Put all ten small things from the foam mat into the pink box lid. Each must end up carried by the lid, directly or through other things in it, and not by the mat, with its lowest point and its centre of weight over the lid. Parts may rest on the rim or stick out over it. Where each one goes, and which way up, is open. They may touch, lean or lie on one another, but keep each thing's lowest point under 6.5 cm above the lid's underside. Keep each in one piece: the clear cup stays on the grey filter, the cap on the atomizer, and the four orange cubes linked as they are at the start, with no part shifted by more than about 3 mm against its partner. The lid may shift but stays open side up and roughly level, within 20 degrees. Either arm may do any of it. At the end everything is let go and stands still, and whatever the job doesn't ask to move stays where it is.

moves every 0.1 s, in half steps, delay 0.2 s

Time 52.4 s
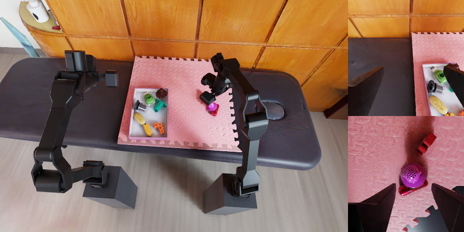C560 R556713393495600506573500569049 L431659385504563578600500495085

R496548504
R498542504
R496530503
R498522504
R500512500
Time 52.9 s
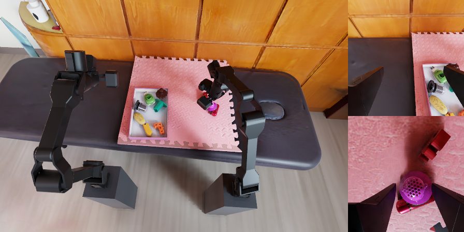C560 R555724394495600506573500569049 L431659385504563578600500495085

R501506498
hold
hold
hold
R500502500500500500467
R500502500500498500467
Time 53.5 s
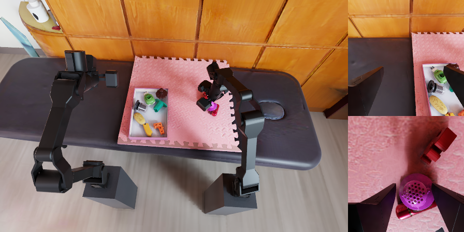C560 R554727394495600506573500569049 L431659385504563578600500495085

R500502500500500500480
R498502499500500500485
R500500500500500500485
R500500500500500500485
hold
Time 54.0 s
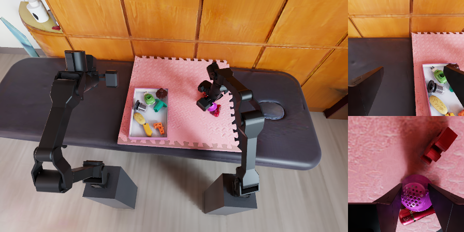C560 R554727394495600506573500569032 L431659385504563578600500495085

R494486499
R487472494
R462462483508502502490
R437464473512502504490
R408470460515502505490
R393472455517504506490
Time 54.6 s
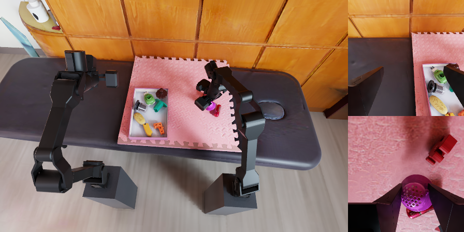C560 R549722392494599509573498568032 L431659385504563578600500495085

R378474448520506510490
R372476447520506514490
R370480446518506518490
R370482443517506520490
R370486443513508522490
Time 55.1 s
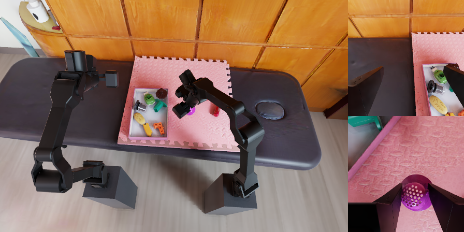C560 R520715380486596525576494565032 L431659385504563578600500495085

R369488445512508524490
R372492447511508528490
R378500448509508527490
R389506453504508527490
R398508458503508526490
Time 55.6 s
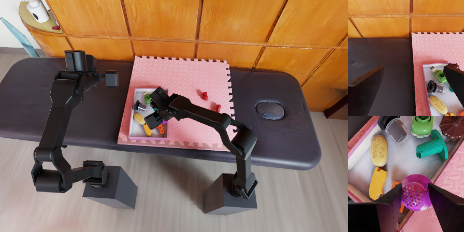C560 R488712366469588537580503560032 L431659385504563578600500495085

R410516461500508522490
R420522467501508521490
R439536474499506515490
R454544481498504513490
R476548490499504506490
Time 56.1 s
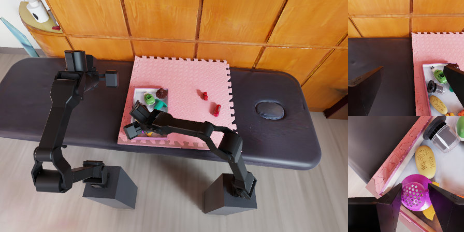C560 R464717356455579541582518554032 L431659385504563578600500495085

R489544495
R498534499
R497526501
R500514500
R500506500
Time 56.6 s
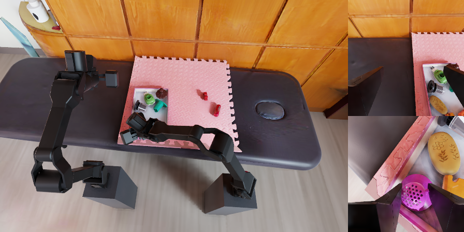C560 R460726354453578542582522553032 L431659385504563578600500495085

R502504501
hold
R501504498500500500514
R501504498500500500514
R506486501500500500512
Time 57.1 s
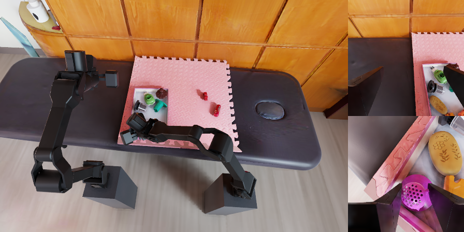C560 R459727354452577542582522553032 L431659385504563578600500495085

R511468505
R536450513498506499500
R561442522497512496500
R597452531495518493500
R622468539494522490500
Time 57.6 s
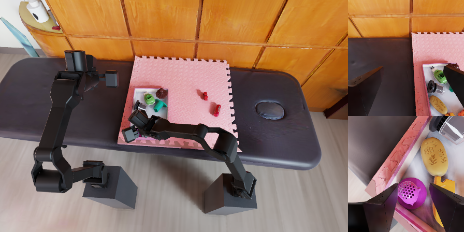C560 R464721356454578543584521550043 L431659385504563578600500495085

R636482541492526489500
R635488539491528491500
R637494540489532490500
R637496540489532490500
R638498538489534490500
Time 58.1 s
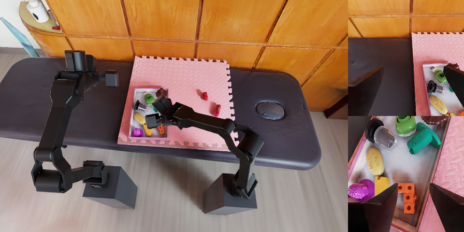C560 R495714366471584545594517530043 L431659385504563578600500495085

R638502538487536491500
R635502539487538491500
R635502539487540491500
R630504536486538493500
R624506533483536494500
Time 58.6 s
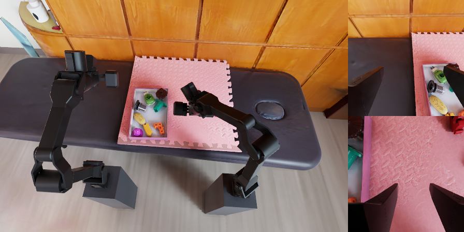C560 R530714376492591541600509497043 L431659385504563578600500495085

R605506531485532495500
R588506526486528497500
R560510519486518497500
R543512513486512497500
R520506505494506499500
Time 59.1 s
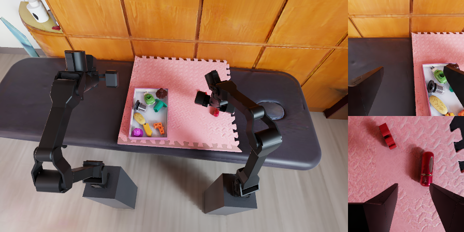C560 R557716383507595529595502469043 L431659385504563578600500495085

R505500503
hold
hold
hold
hold
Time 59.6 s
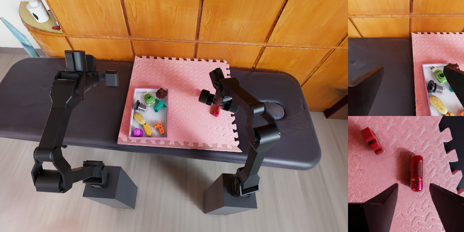C560 R561717384509597524594500465043 L431659385504563578600500495085

R509516504500498500500
R517534506
R518548509500496500500
R513554511
R507548513
R505540512
R504530506
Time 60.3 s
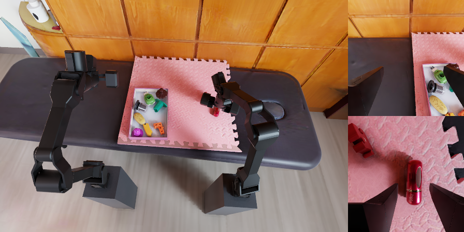C560 R564726387509596525594500467043 L431659385504563578600500495085

R503524504
R501512503
R500504500
hold
hold
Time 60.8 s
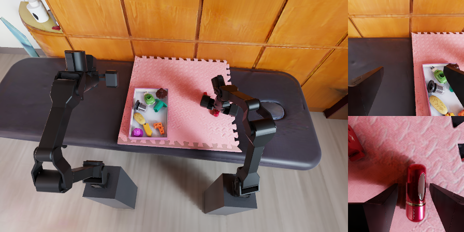C560 R565732388509597525594500467043 L431659385504563578600500495085

R500502500498502499466
R500504500498502499466
R500502500500500500479
R500502500500500500489
R502502501500500500490
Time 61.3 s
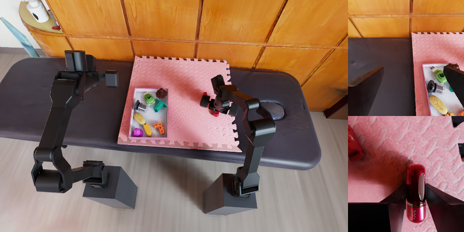C560 R565732388509597524594500466021 L431659385504563578600500495085

R500500500500500500490
hold
R494484499500498500490
R487468498500496500490
R458458495503488499490
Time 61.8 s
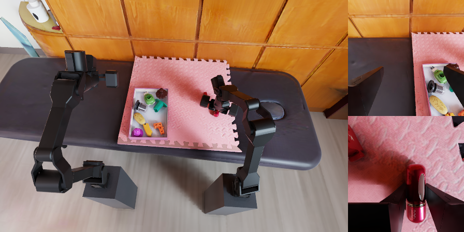C560 R565732388509597524594500466021 L431659385504563578600500495085

R433456491503480499490
R402456486504470502490
R383456484504464502490
R366458482504460502490
R360460481504460500490
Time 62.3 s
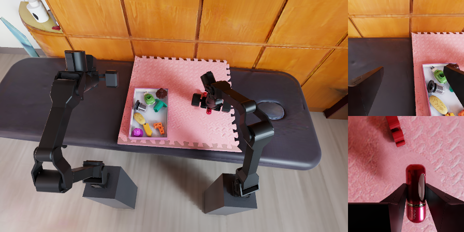C560 R549722386505596527598500482021 L431659385504563578600500495085

R357468482504460502490
R358474480504462502490
R360480481504464502490
R363486483504468502490
R374494484504472502490
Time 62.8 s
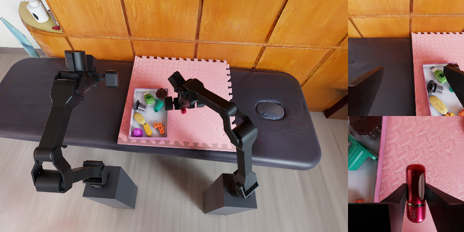C560 R513714381493595530599502516021 L431659385504563578600500495085

R385504485502474501490
R403520489502480501490
R415534491502482501490
R441550493502488501490
R462558496502494501490
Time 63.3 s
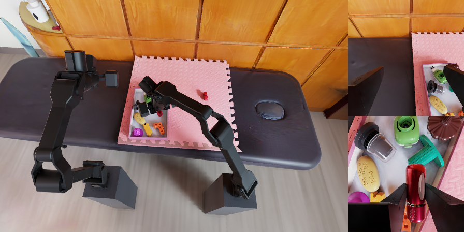C560 R484716377485595529592503538021 L431659385504563578600500495085

R482556500
R491548500
R497536501
R500526500
R500512500
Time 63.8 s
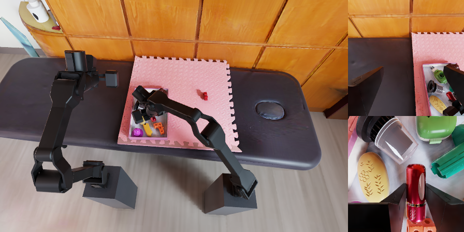C560 R477728376484594529590503543021 L431659385504563578600500495085

hold
hold
hold
hold
R500504500500498500514
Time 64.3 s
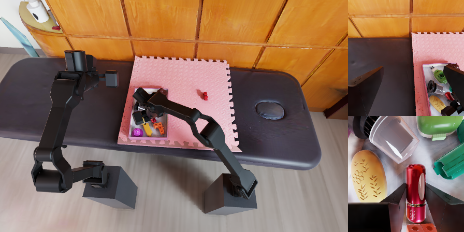C560 R477731376484594529591503542021 L431659385504563578600500495085

R500502500500498500514
R504484500500500500511
R505462503
R532444512498502499500
R559432525497506496500
